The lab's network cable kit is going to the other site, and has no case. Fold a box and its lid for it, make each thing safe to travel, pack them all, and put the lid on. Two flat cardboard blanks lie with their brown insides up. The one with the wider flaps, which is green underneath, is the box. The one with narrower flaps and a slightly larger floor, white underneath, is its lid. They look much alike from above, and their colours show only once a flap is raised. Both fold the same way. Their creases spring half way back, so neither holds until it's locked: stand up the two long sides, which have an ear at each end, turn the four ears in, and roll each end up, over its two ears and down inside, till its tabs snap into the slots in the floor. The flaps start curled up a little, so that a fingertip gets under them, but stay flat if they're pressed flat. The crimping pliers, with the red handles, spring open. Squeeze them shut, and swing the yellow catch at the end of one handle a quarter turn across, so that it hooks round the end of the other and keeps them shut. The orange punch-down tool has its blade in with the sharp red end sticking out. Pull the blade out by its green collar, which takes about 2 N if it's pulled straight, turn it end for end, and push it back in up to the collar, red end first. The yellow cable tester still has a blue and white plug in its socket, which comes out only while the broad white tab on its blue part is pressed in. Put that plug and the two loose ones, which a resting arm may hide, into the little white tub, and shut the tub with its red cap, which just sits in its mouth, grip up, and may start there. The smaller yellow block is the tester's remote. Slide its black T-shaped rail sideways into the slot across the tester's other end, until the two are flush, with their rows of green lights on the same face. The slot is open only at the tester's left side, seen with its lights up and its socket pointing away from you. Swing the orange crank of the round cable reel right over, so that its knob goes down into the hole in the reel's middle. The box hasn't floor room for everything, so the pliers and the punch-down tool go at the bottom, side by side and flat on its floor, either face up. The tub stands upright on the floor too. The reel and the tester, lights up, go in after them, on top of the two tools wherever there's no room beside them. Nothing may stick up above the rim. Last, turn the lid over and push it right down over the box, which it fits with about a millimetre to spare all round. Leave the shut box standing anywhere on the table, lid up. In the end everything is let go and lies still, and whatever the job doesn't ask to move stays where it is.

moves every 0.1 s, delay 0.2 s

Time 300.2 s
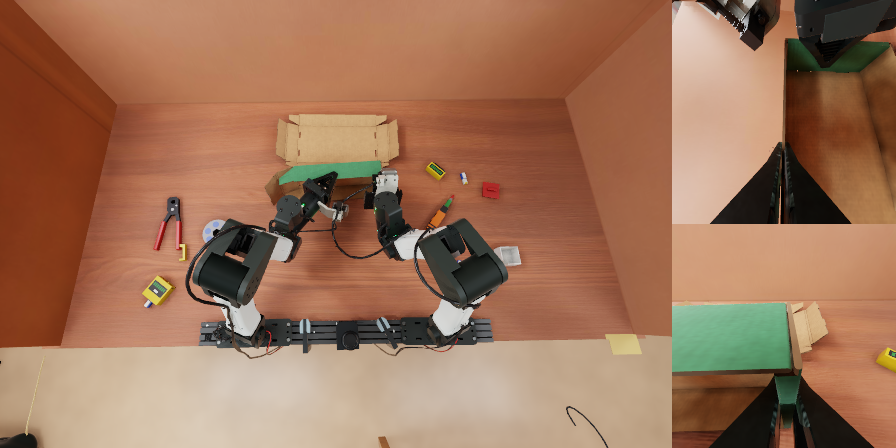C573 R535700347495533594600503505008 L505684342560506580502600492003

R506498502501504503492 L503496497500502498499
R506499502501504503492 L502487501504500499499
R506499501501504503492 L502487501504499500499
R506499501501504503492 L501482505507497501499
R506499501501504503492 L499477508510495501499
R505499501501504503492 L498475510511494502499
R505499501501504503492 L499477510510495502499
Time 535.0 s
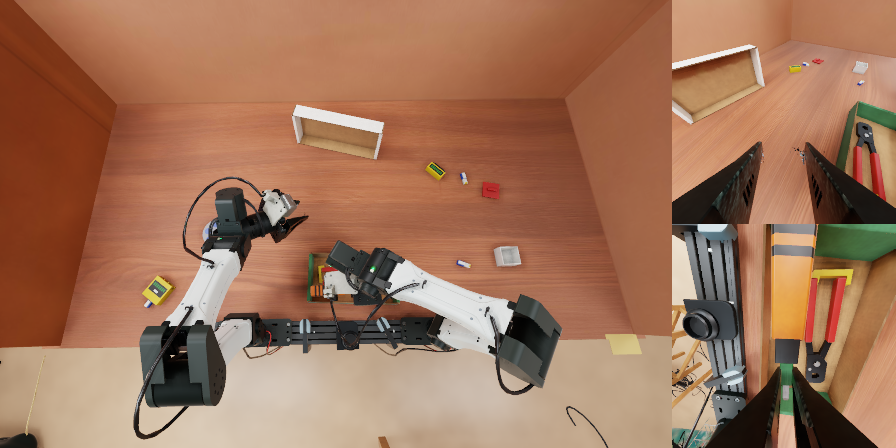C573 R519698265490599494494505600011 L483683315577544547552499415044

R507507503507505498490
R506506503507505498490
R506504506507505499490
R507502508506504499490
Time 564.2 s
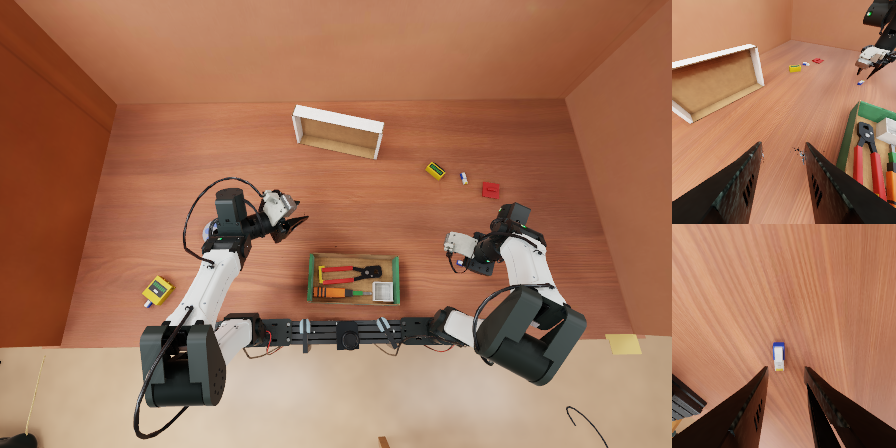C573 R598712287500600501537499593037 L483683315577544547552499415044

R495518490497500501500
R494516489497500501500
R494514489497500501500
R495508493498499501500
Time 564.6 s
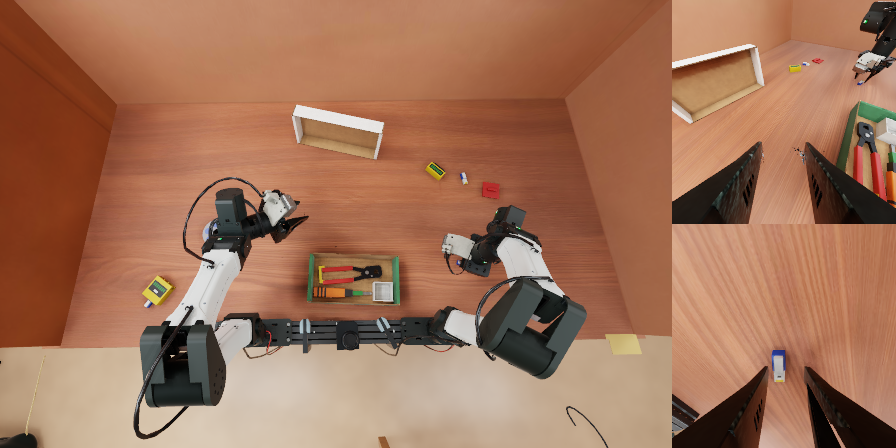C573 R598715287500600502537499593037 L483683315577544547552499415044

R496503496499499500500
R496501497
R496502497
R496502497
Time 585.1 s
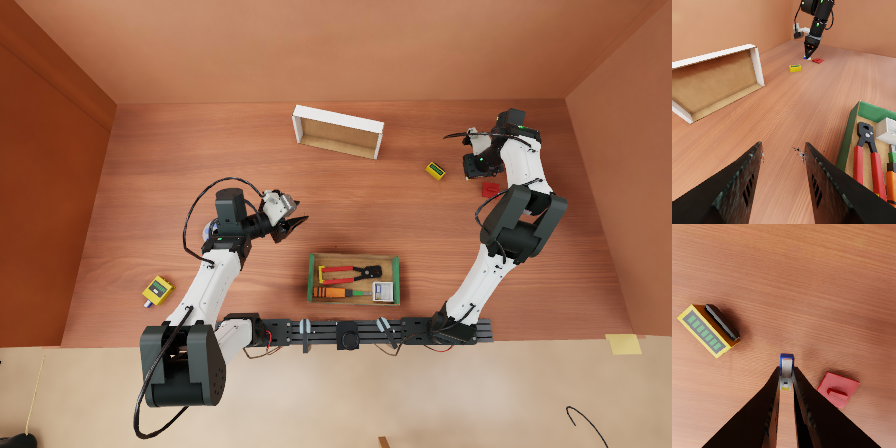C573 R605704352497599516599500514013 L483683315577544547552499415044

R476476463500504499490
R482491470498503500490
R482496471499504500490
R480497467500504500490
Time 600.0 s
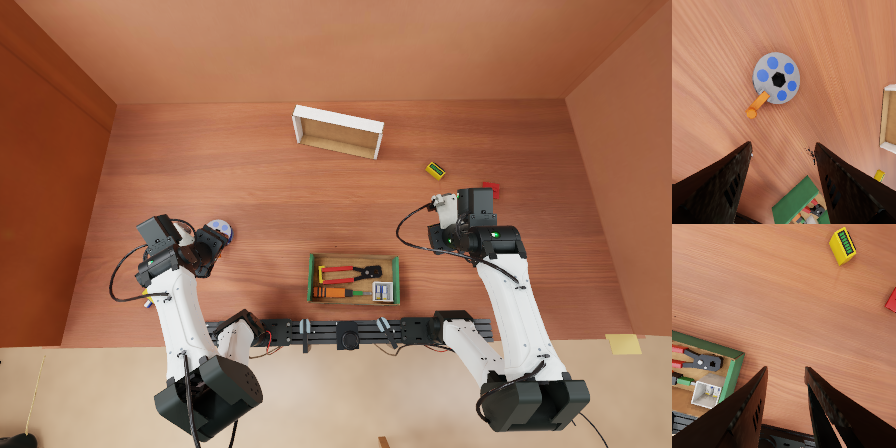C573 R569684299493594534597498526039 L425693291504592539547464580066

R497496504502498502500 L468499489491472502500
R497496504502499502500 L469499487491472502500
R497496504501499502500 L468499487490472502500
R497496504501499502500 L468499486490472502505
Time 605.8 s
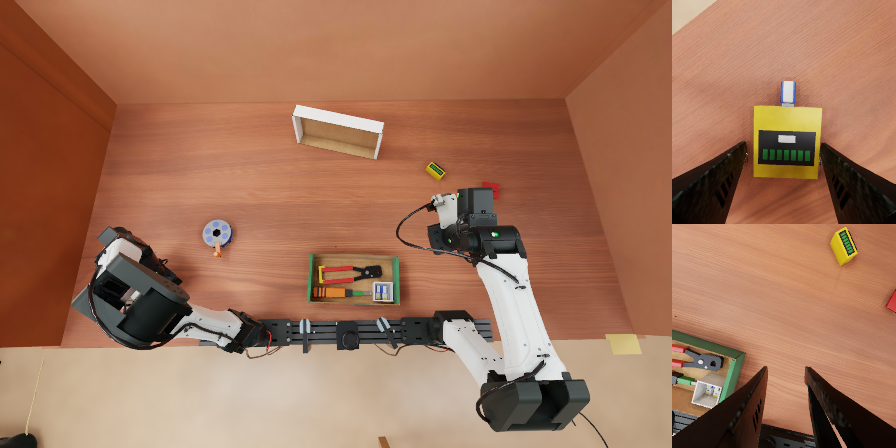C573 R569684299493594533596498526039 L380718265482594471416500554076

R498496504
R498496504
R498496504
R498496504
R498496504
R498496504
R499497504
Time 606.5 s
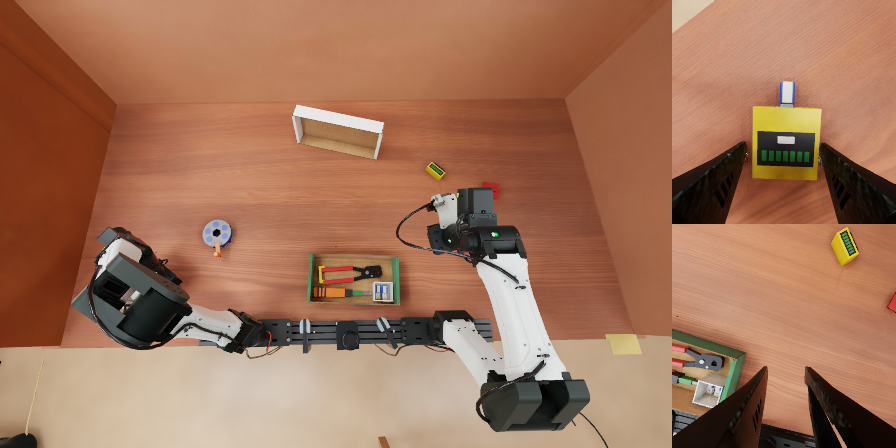C573 R568684299492594533596499527039 L380718265481594471416500554076

R500497503
R500498502
R500498502
R500498502
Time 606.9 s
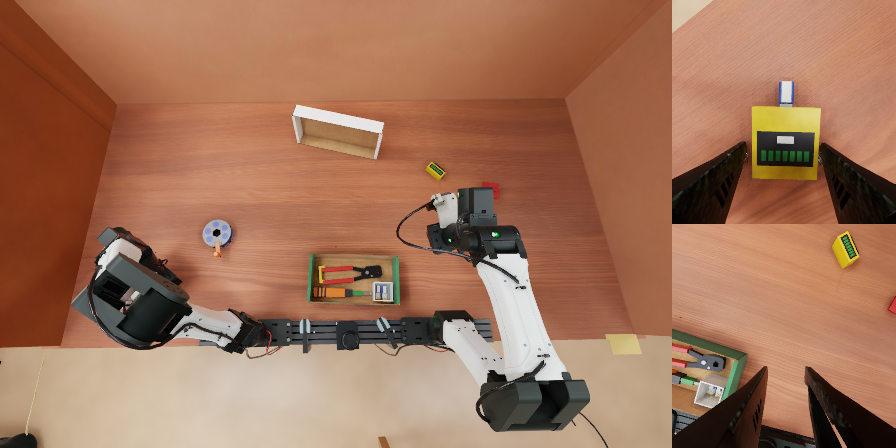C573 R568684300491594534596499527039 L380718265482594472417500555076

R500498502
R500498502
R500498502
hold
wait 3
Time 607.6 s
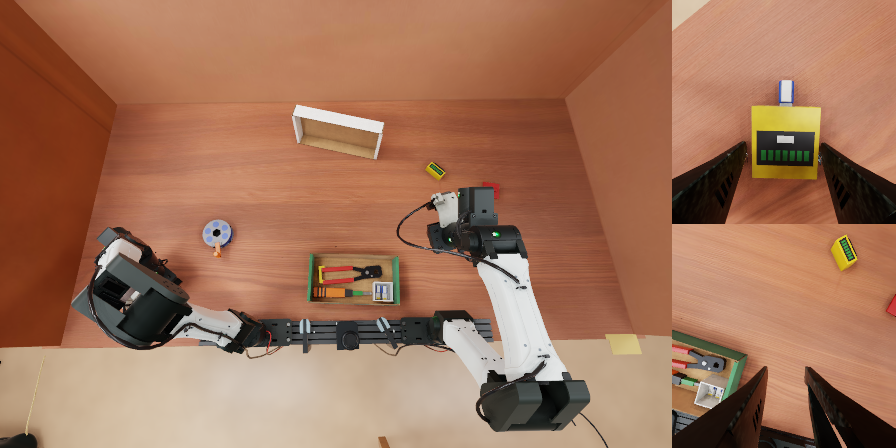C573 R568683300491593535596499527039 L380718265482594472417500555076

L500500500500499500460
L500500500500499500460
L500500500500500500460
L500500499500500500460
L500500499500500500460
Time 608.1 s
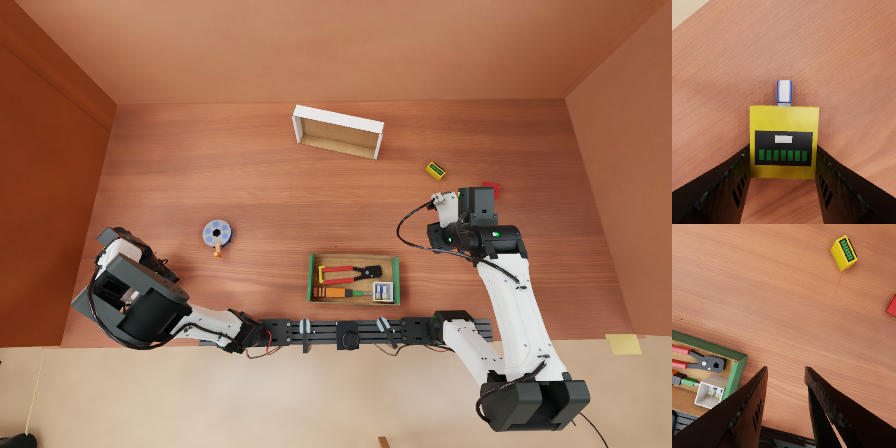C573 R568683300491593535596499527039 L379718265482594472417500555056

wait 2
L502485500501501500490
L503470501502503500490
L502456504503504501490
L496462506504504503490
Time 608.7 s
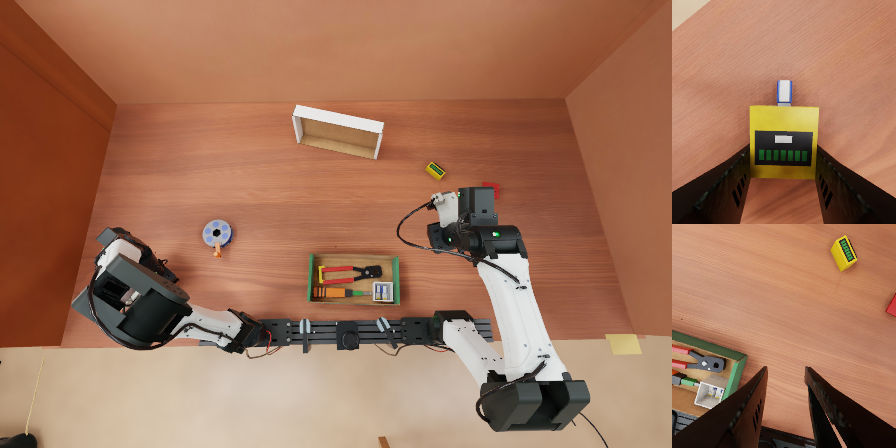C573 R568683300491593535596499527039 L380717265483594472417501555056

L500466507506510501490
L510469505506517498490
L515475505506519496490
L516483505505518496490
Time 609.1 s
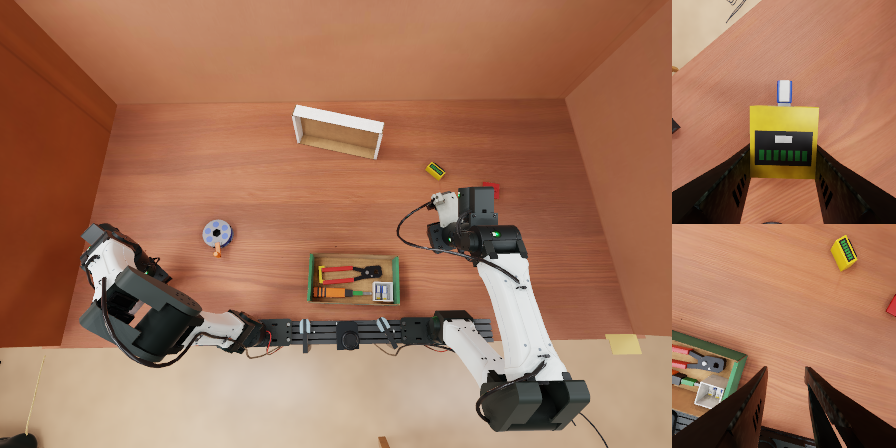C573 R568683300491593535596499527039 L382705266481596479421498562056

L520494502502516494490
L523499500501516493490
R492498505498500504500 L525500501501516493490
R484496510496501508500 L525499504502516494490
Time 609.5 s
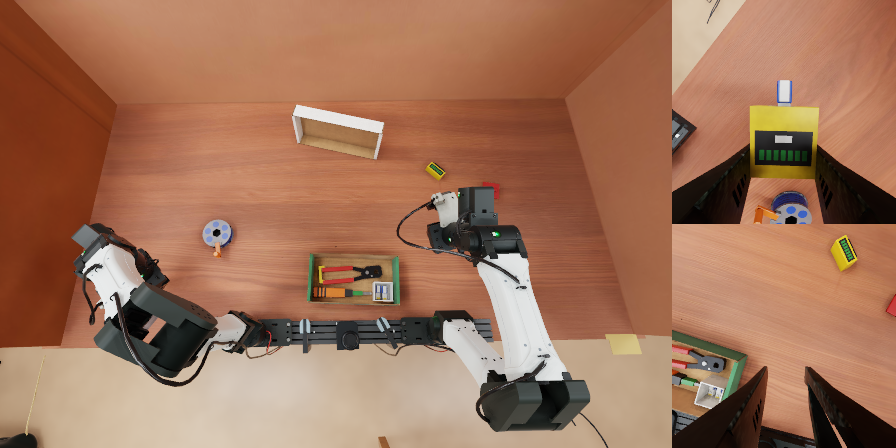C573 R568683300491593535596499527039 L385699267480597488432495573056

R478496512494501510500 L525498506503516495490
R474496510493502512500 L526499507503516495490
R466498511489503515500 L533500510505520495490
R460500512486505517500 L540501512506523494490
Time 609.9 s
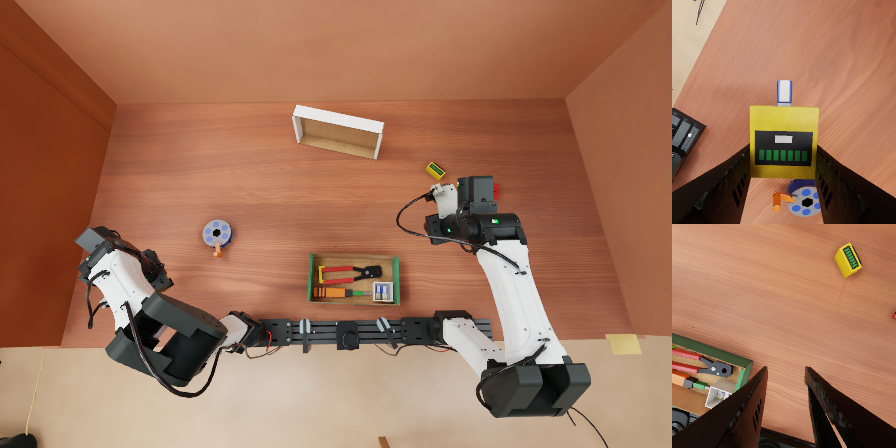C573 R564682305484594532596507526039 L390698269481598495443493582056

R456501513484506519500 L546502514507526493490
R455501512483507520500 L548502515507527492490
R454499513483507520506 L549504515507527492490
R453499512483507520506 L550504515507527492490
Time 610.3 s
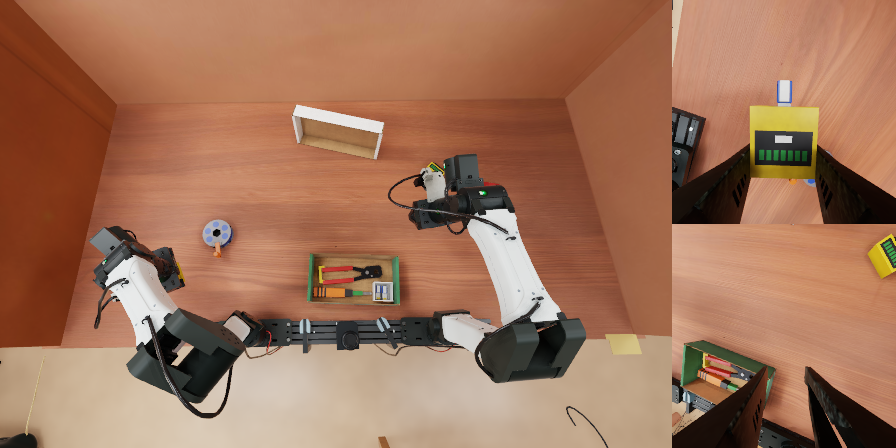C573 R553682312470593520594526520039 L400697273484599507462488592056

R453499511482507520500 L550504514508527492490
R453499511481507521500 L550504514508527492490
R453498511481507521500 L550504513508527492490
R453498510481507521500 L550504513508527492490
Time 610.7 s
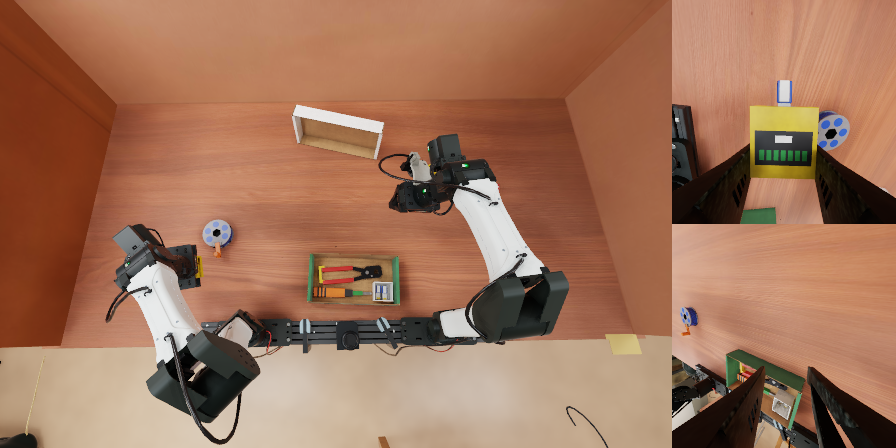C573 R541682319454588509588546508044 L413697278492598519487480597056

R453497510481506520500 L549503514508527492490
R452496511481506521500 L548502514508526493490
R452496512481506521505 L548502514508526493490
R453496512481505521505 L548502514509526493490
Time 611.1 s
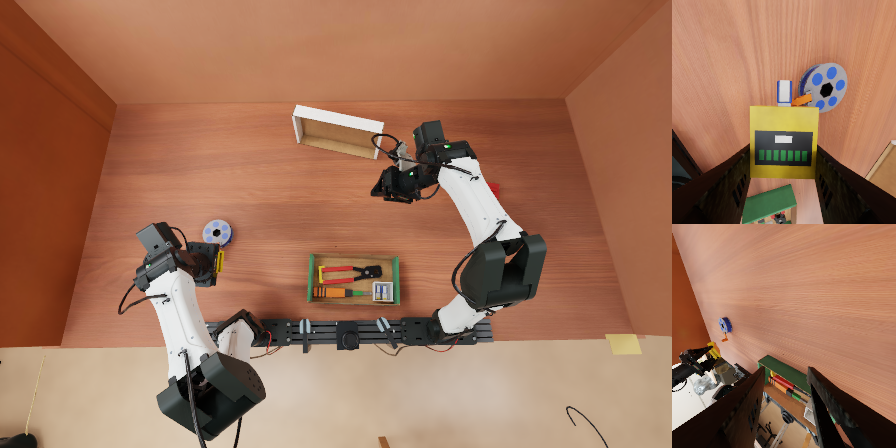C573 R530682325439580500579561496044 L425697282502596527509473596056

R468499502484504513500 L548502513508526492490
R484504491487503505500 L549502511508526492490
R492503488491502501500 L549502511507526492490
R494503489494500500500 L550503510507526492490
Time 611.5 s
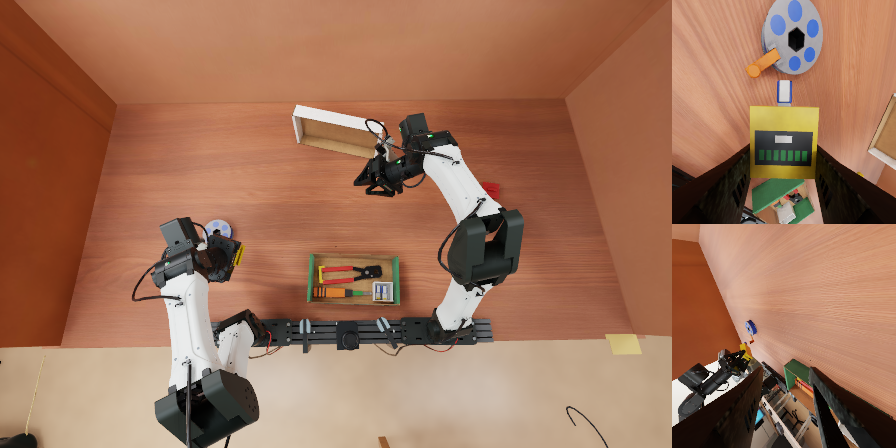C573 R520683330427568493568571481048 L440696289516592535535462586056

R494503489495500500500 L549505509506526491490
R494503489495499500500 L549508507504526491490
R494503489495499500500 L549507506503526491490
R494503489496499501500 L549506505504526492490
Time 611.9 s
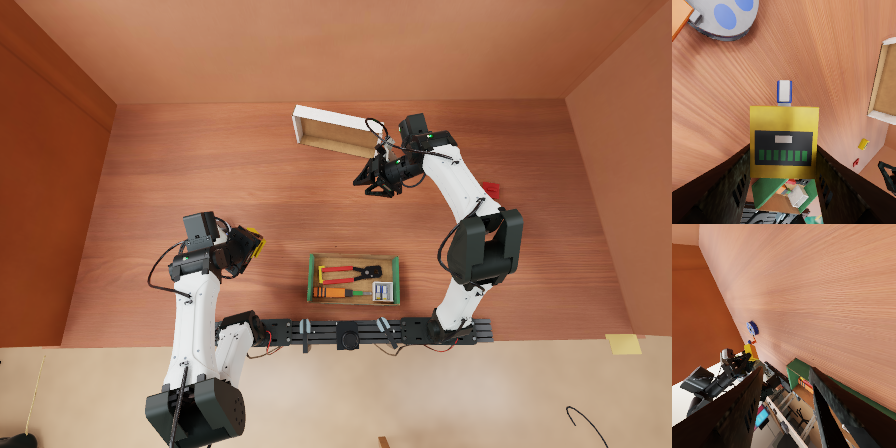C573 R520683330427568493568571479048 L451696294528588538552453571056

R494503489496499501500 L542502504504522493490
R494503489495499500500 L536500503503518494490
R494503489496499500500 L531498504503516494490
R494503489496499500500 L529496507504515495490
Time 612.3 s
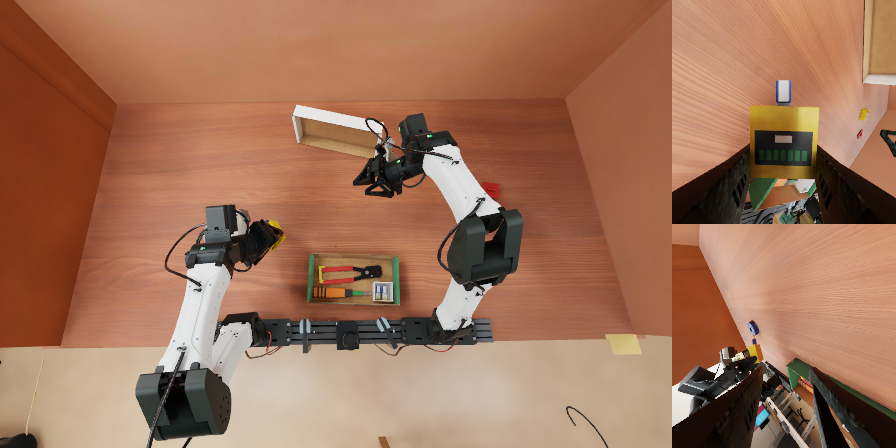C573 R520683330427568493567571479048 L464696298541584536565446554056

R494503489496499500500 L535493511507519494490
R494503489496499500500 L543490514509523494490
R494503489496499500500 L548489515510526493490
R494503489496498500500 L549490513509527493490
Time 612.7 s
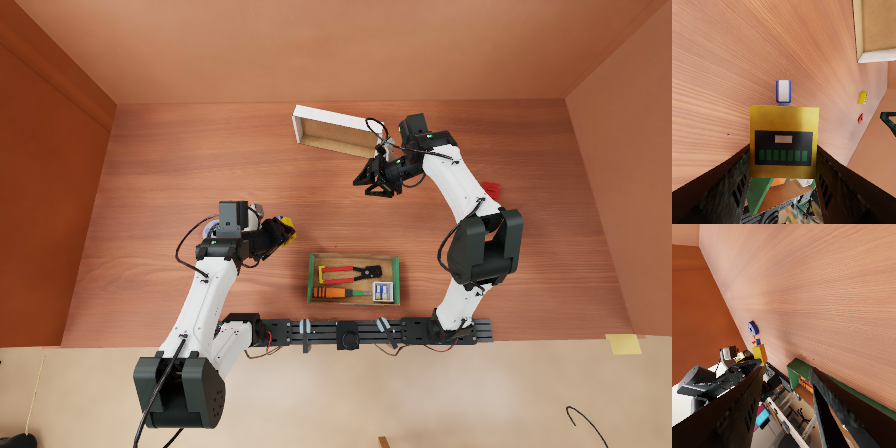C573 R520683330427568493567571479048 L474696301550580533571440537056

R494503489496498500500 L549491511509527493490
R495503490496499500500 L549491511509528492490
R496503491497499500500 L548491511509527492490
R496503491496499500500 L545492509508526493490
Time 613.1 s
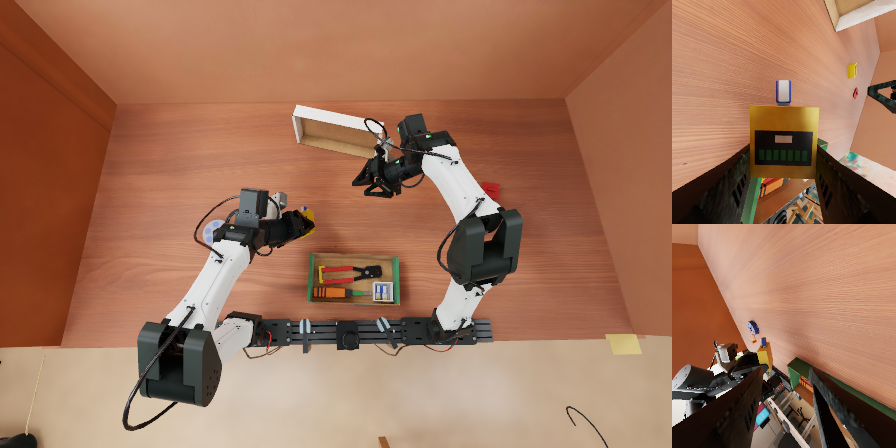C573 R519683330427568493567571479048 L487695306561575526575435513056

R496503491496499500500 L537492506507521494490
R496503491497499500500 L533492505507518494490
R496503491497499500500 L529492504506516494490
R496503491496499500500 L527493503504515495490
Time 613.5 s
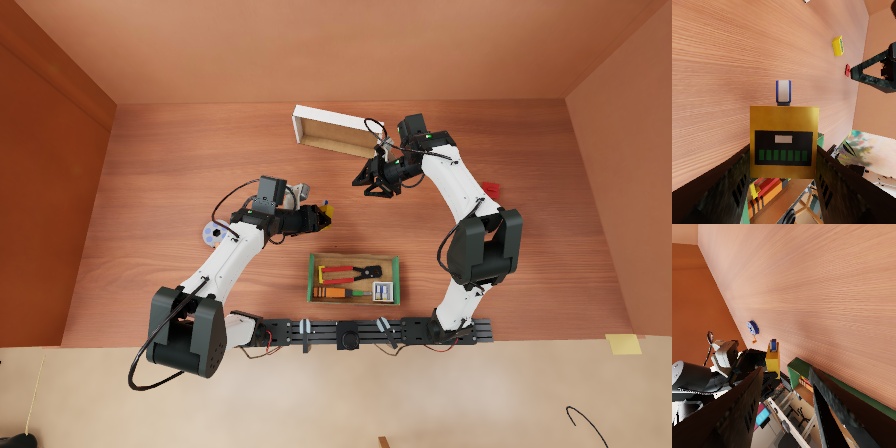C573 R519683330427568493567571479048 L496694309567571519573432495056

R496503491496499500500 L525494502504513495490
R496503491497499500500 L522494501503512495490
R496503491497499500500 L521495500502511495490
R496503491496499500500 L518495500502509496490
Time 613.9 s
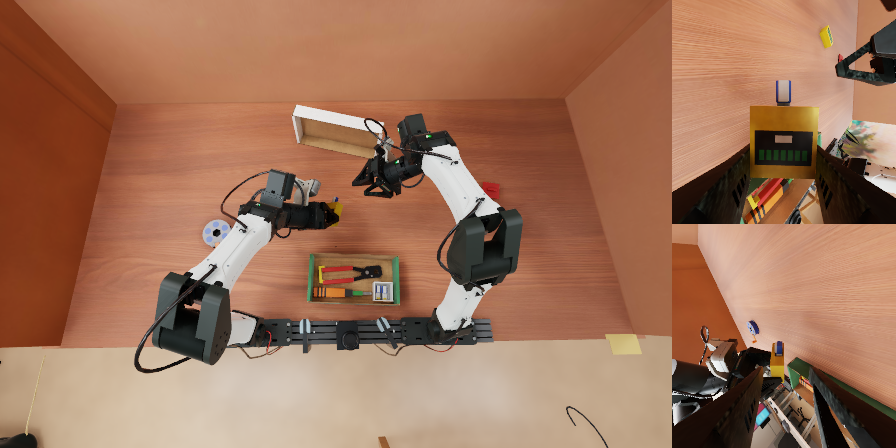C573 R519683330427568493567571479048 L502694311571569514570431483056

R497503491497499500500 L512496500501506497490
R496503491497499500500 L507497501500503497490
R496503491496499500500 L505497502499501498490
R497503491496499500500 L506497502
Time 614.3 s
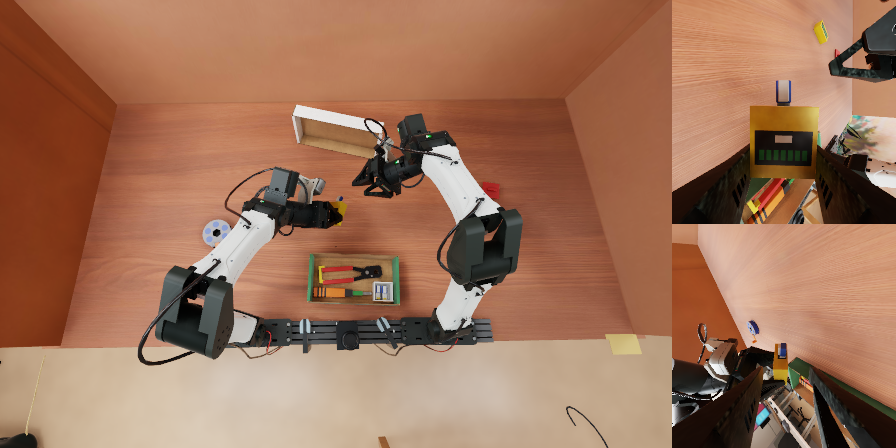C573 R519683330427568493567571479048 L503693312572568513569431480056

R496503491497499500500 L507497501499502498490
R496503491497499500500 L507497501499502498490
R496503491497499500500 L507498501499502498490
R497503491497499500500 L507498501499502498490
R497503491497499500500 L507498501499502498490
R497502493 L507498501499502498490
R498501494 L507498501499502498490
R497501494 L506498500
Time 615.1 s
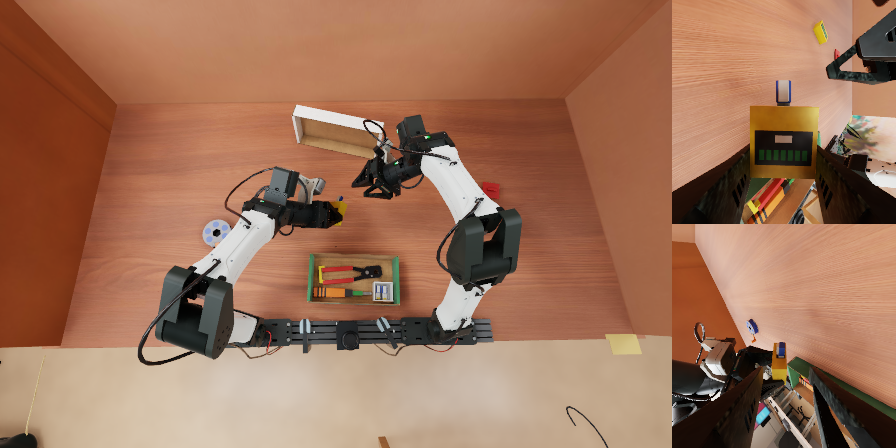C573 R519683329427568492568570478048 L503693312572568513569431480056

R497501494 L504497499
R497501494 L504498498
R498500494 L503499498
R498500495 L502500498
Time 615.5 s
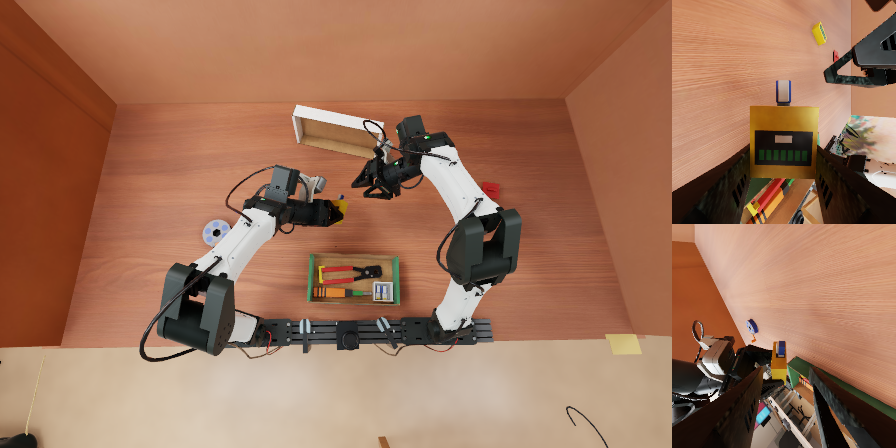C573 R519683329427568491568570478048 L504693313573568512568430479056

R498500495 L502500498
R498500495 L502500498
R498500495 L502500499
R498500495 L502500498
R498500495 L502500499
R499499496 L502500499
R499499498 L502500499
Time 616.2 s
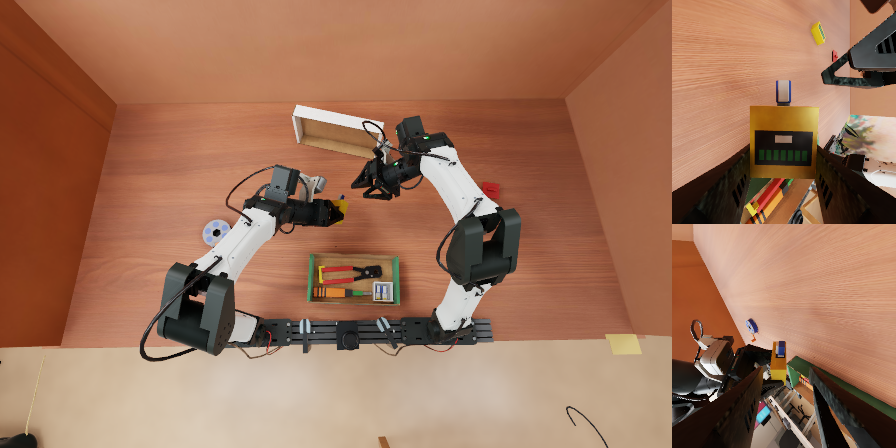C573 R518684328427568491568570478048 L504693313573567512568430479056

R500498499 L502500499
R500498498 L502500499
R500498498 L501499499
R500498499
R500498499
R500498499
R500498499
R500498499
R500498499
R489505498498500501500
R481511497496499502500
R479512497496499502500
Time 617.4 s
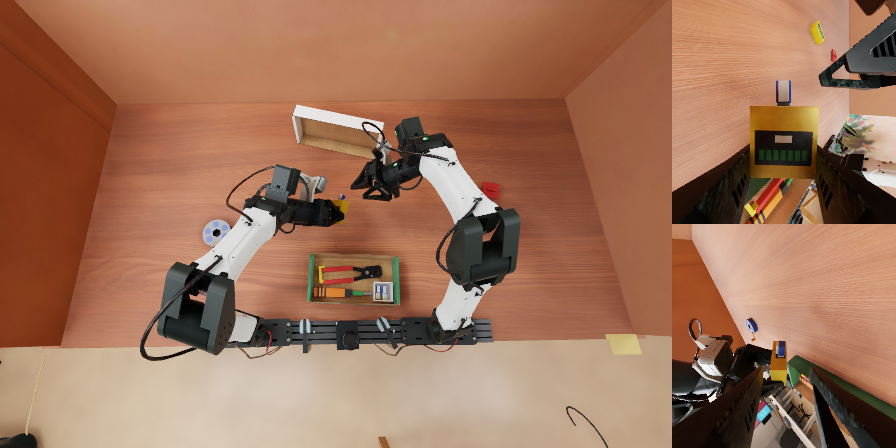C573 R518684328427567490568570477048 L505693313573567512568430479056

R483517498496500501500
R487522499496501499500
R490523499495501498500
R492522499496501498500
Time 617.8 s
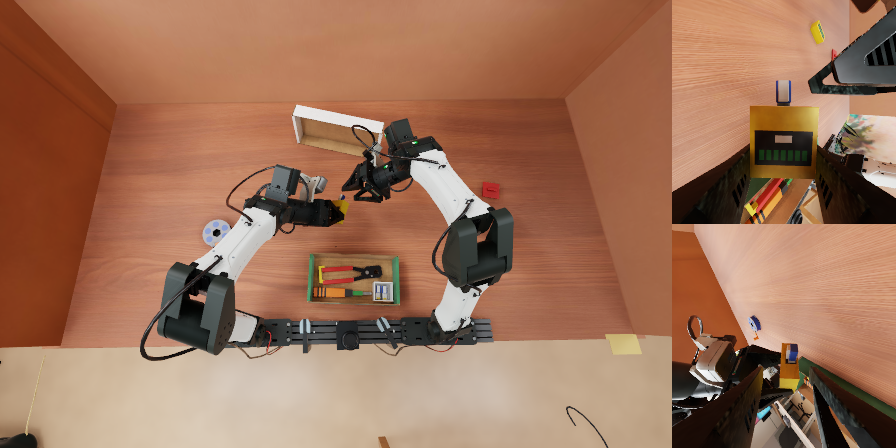C573 R511685326425566489566572478048 L505693313573567512568430479056

R494520501497501498500
R495520500497501498500
R495520501497501497500
R495520500497501497500
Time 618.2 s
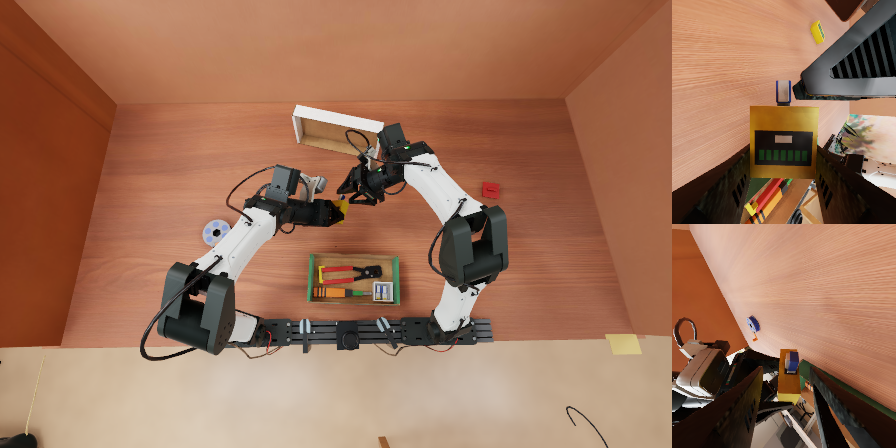C573 R509688326425565488566572477048 L505693313573567512568430479056

R498515502498501497500
R501511503499502497500
R503510504499502497500
R503510503499501497500
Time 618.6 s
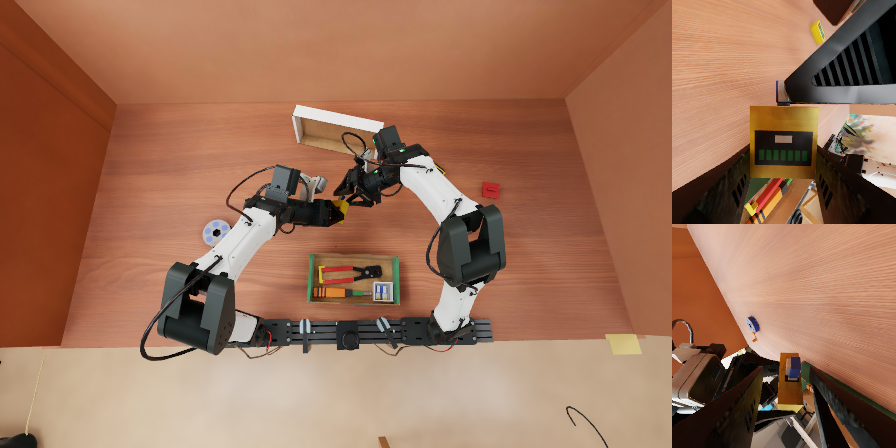C573 R507689325425565488566571476048 L505693313573567511568430479056

R503510503500501497500
R503510503500501497500
R503510503500501497500
R503510504500501497500
R503510504500501497500
R503510504500501497500
R503510504500501497500
R503510504500501497500
R502509503
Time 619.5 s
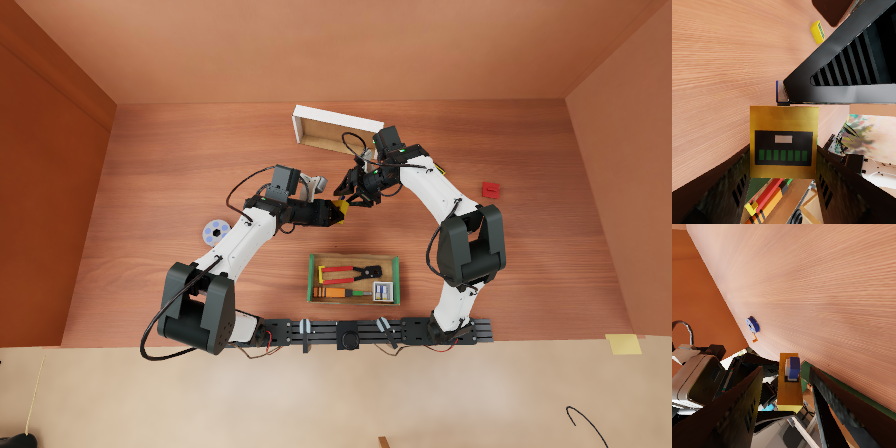C573 R507690325425565488566571476048 L505693313573567511568430479056

R502508503
R501506501
R501504501
R501504501
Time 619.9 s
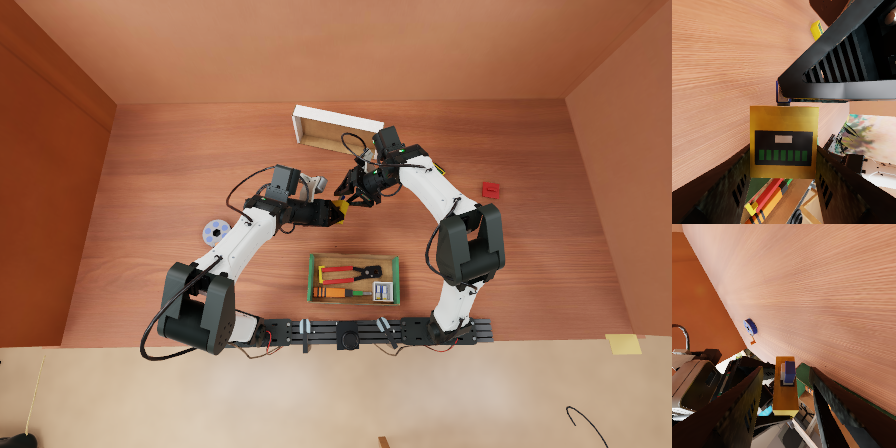C573 R507691326426567488567570476048 L505693313573567511568430479056

R501503501
R501504501
R501503501
R501503501
R501503501
R501503501
R501503501
R501503501
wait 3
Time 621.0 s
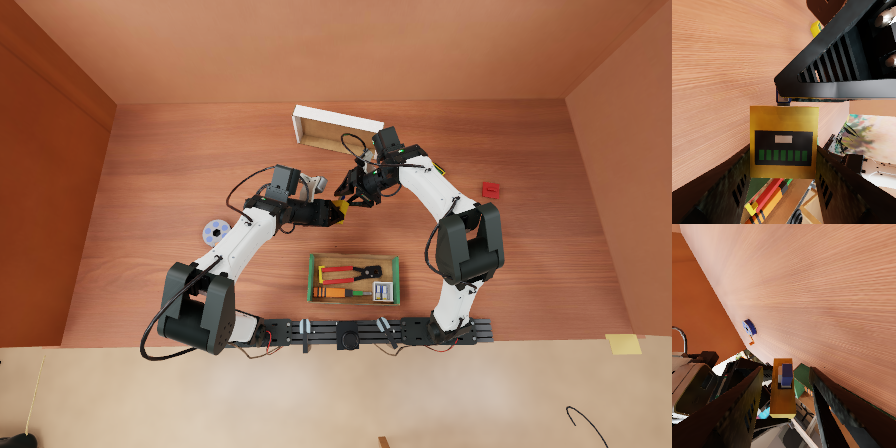C573 R507692326427567488568569475048 L505693313573567511568430479056

hold
R500500501500500500460
R500500500500500500460
R500500501500500500472
R501500501501500500490
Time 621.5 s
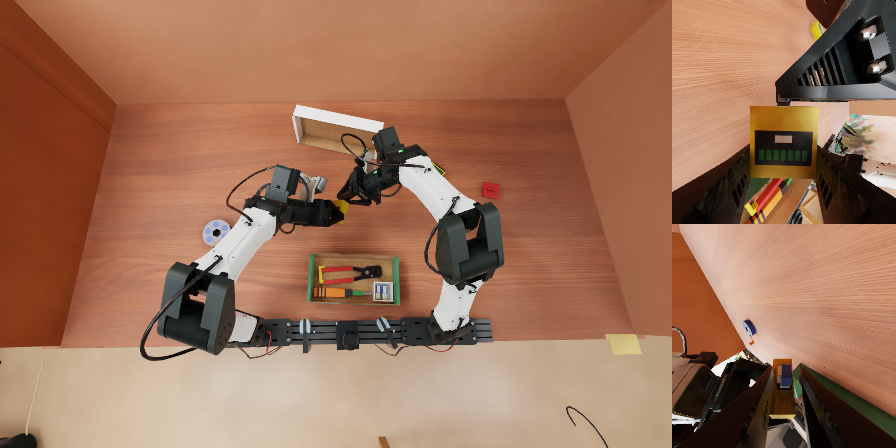C573 R507692326427567488568569475010 L505693312573567511568430479056

R501500501501500500491
R501500500500500500491
R500500500500500500491
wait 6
L501501490500501499490
L501501479500503499490
L500502476500503499490
L500502477499503499490
